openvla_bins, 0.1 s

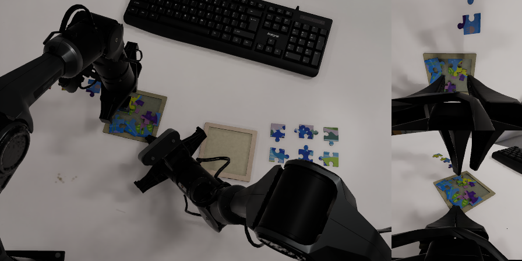R -88 23 880, -58 -44 69, 74 -64 21, 0. L -138 -65 877, 5 37 93, 26 -90 34, 39. Camera 852, -1 -33 -94

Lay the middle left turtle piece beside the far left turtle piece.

128 128 128 128 128 128 0 128 128 130 129 127 130 100
